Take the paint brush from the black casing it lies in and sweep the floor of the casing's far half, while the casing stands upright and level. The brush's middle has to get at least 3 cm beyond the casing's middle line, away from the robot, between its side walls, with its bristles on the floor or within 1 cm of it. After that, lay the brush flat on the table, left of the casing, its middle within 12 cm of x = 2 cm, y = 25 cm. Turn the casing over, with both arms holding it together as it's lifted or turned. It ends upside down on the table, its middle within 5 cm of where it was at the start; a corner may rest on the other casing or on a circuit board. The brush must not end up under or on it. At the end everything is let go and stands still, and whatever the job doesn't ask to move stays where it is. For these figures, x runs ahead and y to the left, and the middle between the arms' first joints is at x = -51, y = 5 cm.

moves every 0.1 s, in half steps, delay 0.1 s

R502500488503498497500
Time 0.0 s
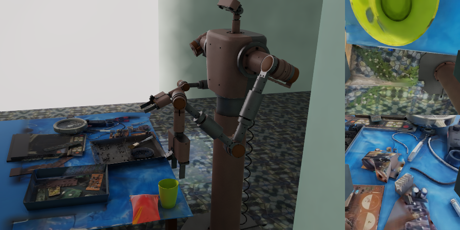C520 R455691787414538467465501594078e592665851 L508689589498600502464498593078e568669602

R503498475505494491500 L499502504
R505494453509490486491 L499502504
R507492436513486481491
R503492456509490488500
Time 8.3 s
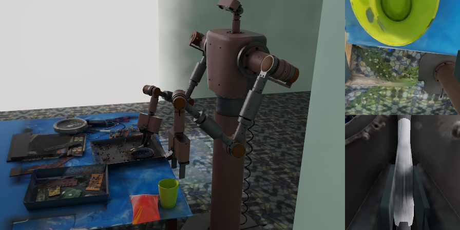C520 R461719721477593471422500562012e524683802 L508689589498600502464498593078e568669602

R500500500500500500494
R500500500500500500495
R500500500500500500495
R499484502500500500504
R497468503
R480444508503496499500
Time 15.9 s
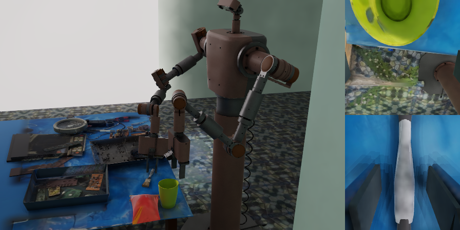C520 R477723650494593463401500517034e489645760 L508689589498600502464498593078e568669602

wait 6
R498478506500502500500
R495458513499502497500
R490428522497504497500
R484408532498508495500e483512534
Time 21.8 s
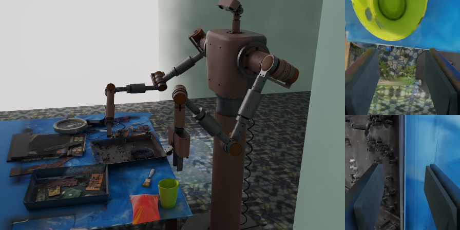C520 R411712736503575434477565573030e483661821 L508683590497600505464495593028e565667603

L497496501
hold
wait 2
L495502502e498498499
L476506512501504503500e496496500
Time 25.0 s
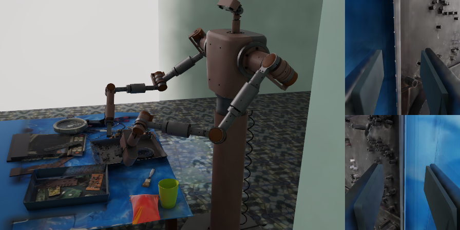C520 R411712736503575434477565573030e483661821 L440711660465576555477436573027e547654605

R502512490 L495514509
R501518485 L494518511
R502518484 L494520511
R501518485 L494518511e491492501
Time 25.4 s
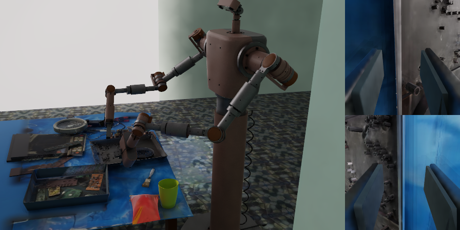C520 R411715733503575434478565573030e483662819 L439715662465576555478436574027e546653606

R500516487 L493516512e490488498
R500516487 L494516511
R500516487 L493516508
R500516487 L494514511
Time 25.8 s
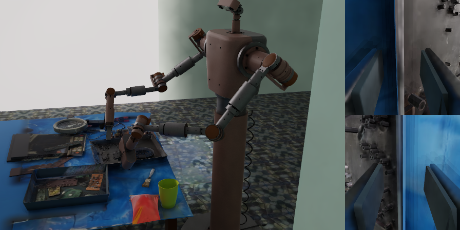C520 R411718730502575434478565573030e483662816 L437718665465576555478436574027e544652608

R502512490 L495510509
R502508494 L498508506
R501504498500500500492 L499504502500498500492e497492490
R500502500500500500492 L499500502500498500492e498492489
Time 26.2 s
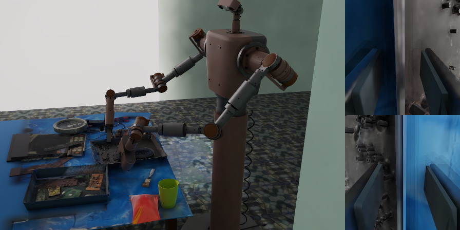C520 R411720729503575434478565573026e483662815 L437720666465575555477436573022e543651609

R500502500500500500484 L501500498500500500486
R501502498500500500485 L501500498500500500487
R501500498500500500490 L500500500500500500491
R500500500500500500492 L500500500500500500493
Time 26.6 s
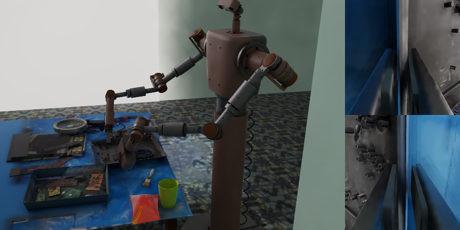C520 R411720729503575434476565572007e483662815 L437720666465576555478436574007e543650608

R500500500501500498494 L498500499501498498494
R500500500501500498495 L500500500500498500495
R500500500500502500495 L500498500500500500495
R499488502499502504495 L498490499499500504494
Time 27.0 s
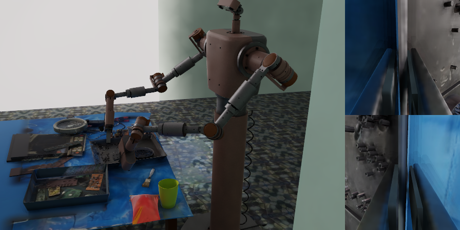C520 R411720729503575434476565572007e483662815 L437720666465576555477436574007e543651608

R497476501497500507495 L497478501497500507494
R498478499497500507495 L497478501497500507495
R497476501497500507495 L497478501499500508495
R497472501497500509495 L497476501498500510495
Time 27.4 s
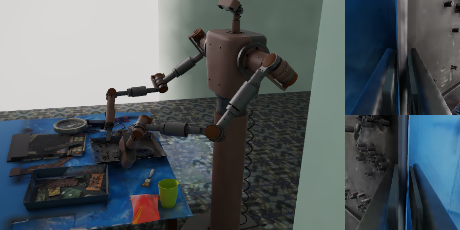C520 R411716729499574433473564571007e485663818 L437716665461575553481437575006e545652605

R497470503496500511495 L497474501496500511495e512502474
R497470503498500512495 L497472501496500511495e511502476
R497470501498500512495 L497474501496500511495
R497470501496500511495 L497474501498500512495
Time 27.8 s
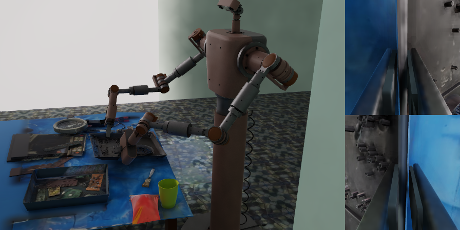C520 R410709729493572431468564570007e487665821 L436711666455573551486438577006e548653602

R499480502497500507495 L499482502500500506495
R497480501497500507495 L498482499497498507495
R498474499497500509495 L496476499496498511495
R498470499496500511495 L498474499498500512495
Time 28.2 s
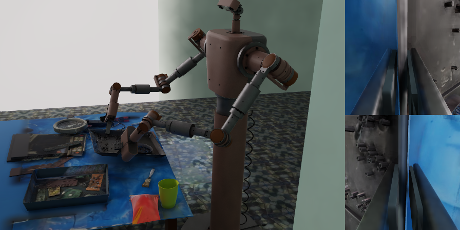C520 R410705729488570429463563569007e489666824 L435706666450571549490439578006e550654600

R497470501496500511495 L497472501498500512495
R497470501496500511495 L497472501496500511495
R498470499496500511495 L496472499496500511495e516516504
R498480499497500507495 L498482499499500508495e512516507
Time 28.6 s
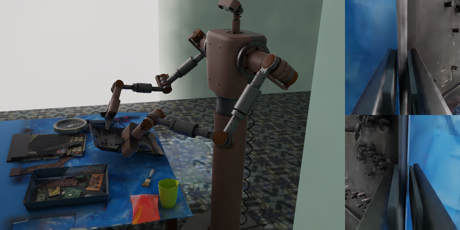C520 R410698729482566427458562567007e491667827 L435700665444568548496440580006e553656598

R498480499498500510495 L497480501499500508495
R497474501498500512495 L496476499496500511495
R497470501495500513495 L496472499497500514495
R498468499495500513495e516510504 L497472501497500514495
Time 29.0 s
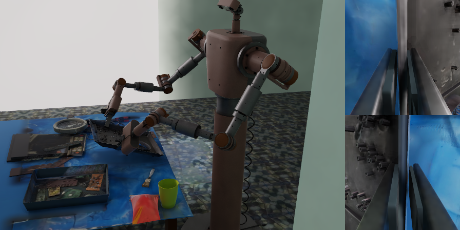C520 R409694729477563426454560566007e492668828 L434696665439564546500442581006e555658598

R498470499495500513495 L497472501497500514495
R498474499496500511495 L498476499496500511495
R497474501498500512495 L498476499496500511495e514516507
R497472501496500516495 L497474501497500514495e517518511
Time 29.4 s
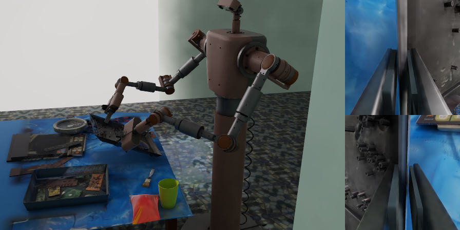C520 R409688729471558424448557564007e495670830 L433690665433559545506445583006e558660598

R498470499494500515495 L496472500496500516495
R498470499494500515495 L496474499496500516495
R498468499496500516495 L498472499496500516495
R500482500497500507495 L500484500497500507495
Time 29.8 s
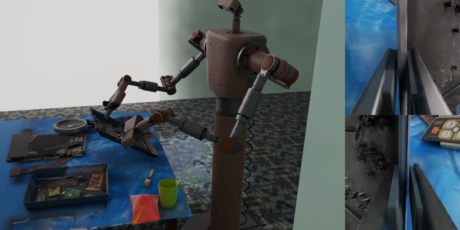C520 R409682729466553423443553562007e498671831 L433686665427554543511448584006e560663599

R497482501497500509495 L497482501497500509495
R497474501496500516495 L496474500496500516495
R498468499496500518495 L496472499496500518495
R498468499494500517495 L496472499494500517495
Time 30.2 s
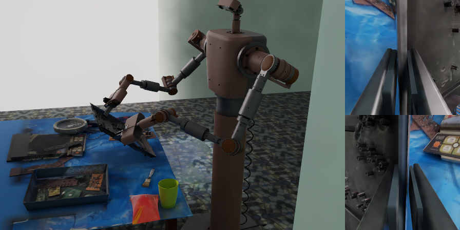C520 R408677729460547421437549561007e500672833 L432681665422547541517452586006e563665600

R498478499495500513495 L498480499495500513495
R498478499495500513495 L498480499497500514495
R498472499493500519495 L496474500495500519495
R497468501492500521495 L496472500494500521495
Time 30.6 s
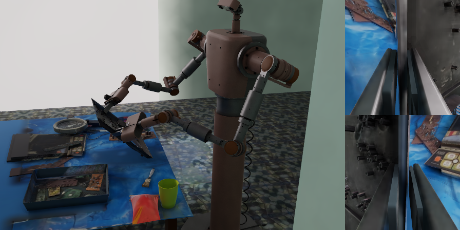C520 R408672729455538419431543559007e503673834 L431676665417539540522458588006e566667601

R500474500494500517495 L496478499496500518495
R500474500495500519495 L496478499495500519495
R498470499494500523495 L494474500494500523495
R498472499492500522495 L494476498494500523495
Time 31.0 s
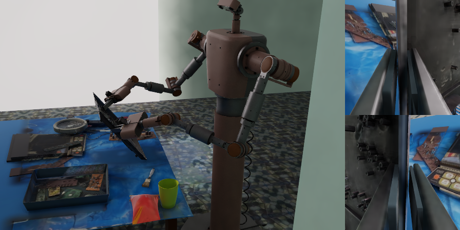C520 R407667729451529418426536557007e507675835 L430672665412529539528464589006e569670604

R498474499490500528495 L494476498491500529495
R497472501489500534495 L493476497489498534495
R497474501487500534495 L493480497489498534495
R497478501487500534495 L493482497489500534495
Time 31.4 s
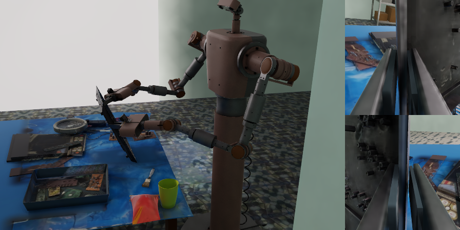C520 R407661729446507416418519554007e514678832 L428666664407507537535481592006e574675611

R498482499487502534495 L493486497489500536495
R498484499487502534494 L491488497489500536495
R498490499486500531495 L493494497490500533495
R498496499488500527495 L493500497491500529495
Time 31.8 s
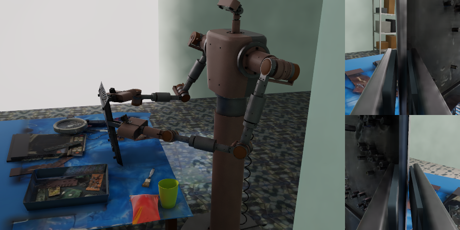C520 R406658729446489416416503554007e520681824 L426663664408488538538496592006e575677617

R497498501490500520495 L494502498494500521495
R499498502493500514495 L496502499494500515495
R500500500493500512495 L496504500495500513495
R498500499493500512495 L496504500495500513495
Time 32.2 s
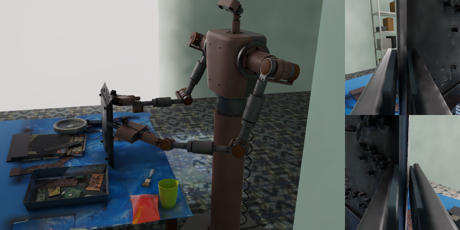C520 R406658729449477417416494554007e523683814 L426663663411477539539505592006e574677622

R498500499496500511495 L498504499496498511495
R500500500496500511494 L498504499496500511495
R500500500496500511495 L497504501496500511495e485492494
R498500499495500507495 L497504501497500507495
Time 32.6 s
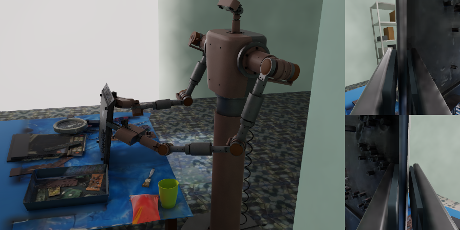C520 R406659729451471418417488554007e523683810 L425664663413470539537511592006e572676624

R500500500495500507494 L498504499498500506495
R500502500497500507495 L497504501497500507495
R500500500497500507494 L499504502497500507495
R500500500498500506494 L499504502498500506495
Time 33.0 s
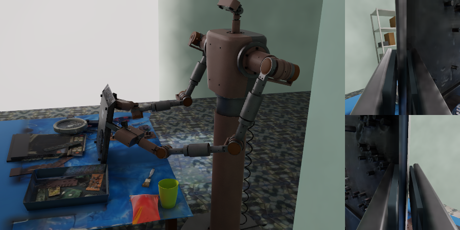C520 R406660729453467419417485554007e522682807 L425664663414466539537514592006e569675623

R498502499498500506494 L497502501498500506495e485492488
R500502500497500507495 L498504499497500507495e484490486
hold
hold
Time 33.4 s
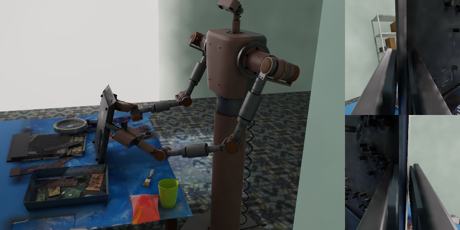C520 R406660729454464419418483555007e521682806 L424665663416464539536516592006e567674623

hold
hold
hold
R509504503503494503514 L509504503494508500514
R519508507508488507505 L519506505489514500506
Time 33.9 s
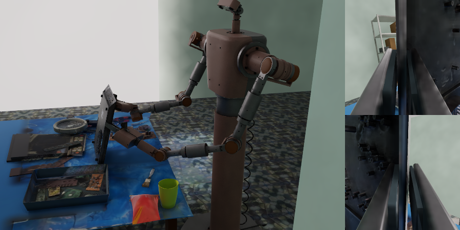C520 R407660728455464418417484553015e520682807 L425665664416464542539516591014e567674620

R522512510513486511506 L521510506482514502506
R522514510515486512506 L523512506482514504506
R522514510515486512500 L523512502482514504500
R518512509511488510500 L518510503485510501500
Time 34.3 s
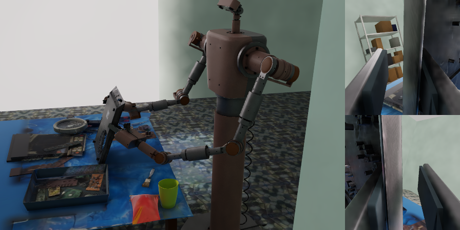C520 R413662731469468410413472540021e516681814 L430667665423469556549528583020e567671610

R518512509511490510509 L518512504485510501509
R521514508515488512509 L519514505482514504509e490478452
R522516508516486514500 L521514506479514505500e489474449
R517512506510492512500 L516510504484510503500
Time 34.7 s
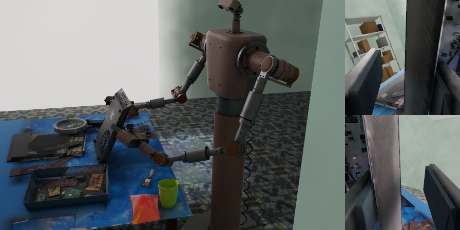C520 R417664732479474406412463529030e513680819 L434669667429475566555538574029e566667601

R517512506510492512508 L516510504484508503509
R521516506516488514508 L519512507480510503509
R523516506517488517500 L521514506477512504500
R513510505510494512500 L514508503485508505500
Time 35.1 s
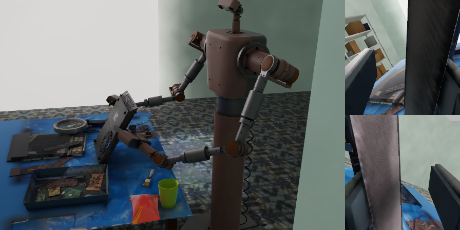C520 R422667733489481402414453519038e510678823 L438672668435483574560548564037e564663595

R513512505510494512509 L512508502485508505509
R519516505513490516509 L517512506481510506509
R523518506515488518500 L521514508476512506500e496486482
R513510505510494512500 L511508504485508505500e500498494
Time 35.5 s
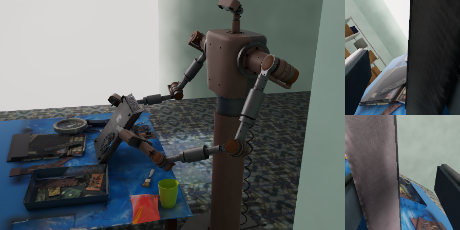C520 R426670734497489401418443509047e508677827 L442674670441490580563557553046e563660590

R511512504510494512508 L511510504485506507508
R520516503513490518508 L517512506480508508508
R522520504514490520500 L519518507478510507500
R514512503510494514500 L509508503485506505500
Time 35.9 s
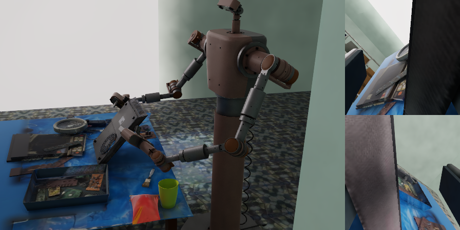C520 R429673735503497400424435500055e506676829 L445677671446497584563565543054e563658588

R514512503508494512508 L509508505485506505508
R518518503511492517508 L515514510482508508508e500500500
R521520501514490520500 L518516509479510509500e502502501
R515512501510494514500 L509510503485506507500
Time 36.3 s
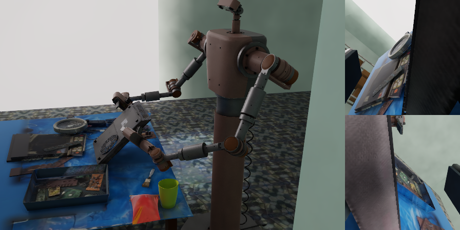C520 R433676735509505401431428490062e505675831 L447680672450506587562572531061e562656586

R514514503508494514508 L511510506485506507509
R518518503510492519508 L515514510482508508509
R520522503512490519500 L516518508479510509500e498498499
R515514501510494514500 L511512504485508507500e502506505
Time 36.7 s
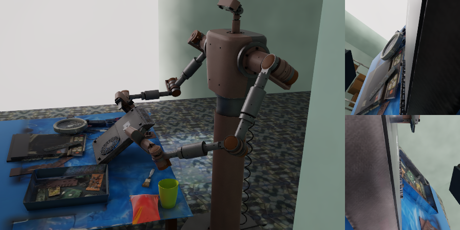C520 R437679736514513402440422481070e504674834 L451683674455515588561578518070e561655585

R515516501510494514508 L511512506486506508508
R518520503510492519508 L514516509483508511508
R520524503512490519500 L515518510479510509500
R514518503508492514500 L511512506485508507500
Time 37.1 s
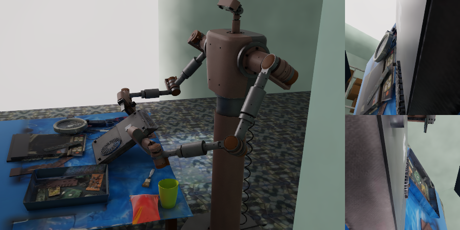C520 R441683736517522404451417472078e504673836 L454686676460523589556582504077e561655584

R514518503508494514500 L511514504486506508500e502506505
R515522501509494516500 L512518507485506507500e505512508
R516522502509492516500 L512516509484508509500
R518524503509492516500 L514520509484510509500
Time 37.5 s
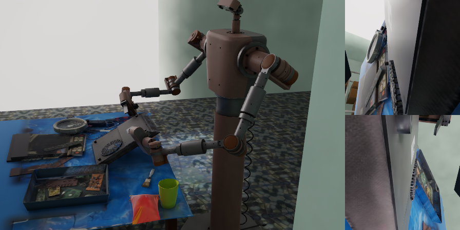C520 R443687736519529406460415465078e504673837 L456690676462531587553584494077e561654584

R510516502507494511500 L509512503490506505500
R508516501507494511500 L507512503490504505500e504508508
R512522502508494514500 L511518506486506508500e505512510
R514526503509492516500 L509520503484508509500
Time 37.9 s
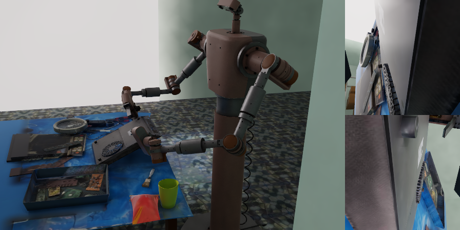C520 R446691737521536409469414459078e504672839 L458693677465537586549585483077e560654584

R516526504509492516500 L512522507484508509500
R510516502507494511500 L507514505489506507500
R508516501507494511500 L507514505490506505500e500510511
R512524502510494514500 L509520505485506505500e501512513
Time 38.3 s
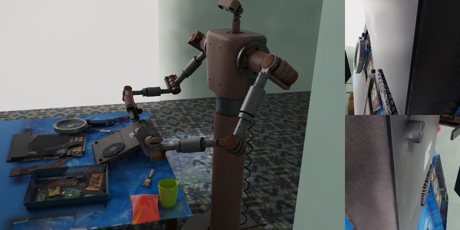C520 R449695737522543412478415453078e505672840 L460697678468544584545585473077e560654585

R512526502510492514500 L509520505485506507500
R512528502510492514500 L511522506484508509500
R508520501507496511500 L507514505489506507500
R508518501507494511500 L505514504488506504500e500508513
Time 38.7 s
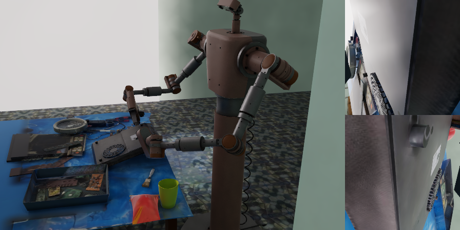C520 R451700737521551417488417446078e505672841 L463702680470552580540583461077e559654586

R510524502510492514500 L507520505485506505500e498510516
R510528502512494515500 L505520504485506507500
R507528503512494515500 L507522505485508507500
R506520502507494511500 L505516504487506506500
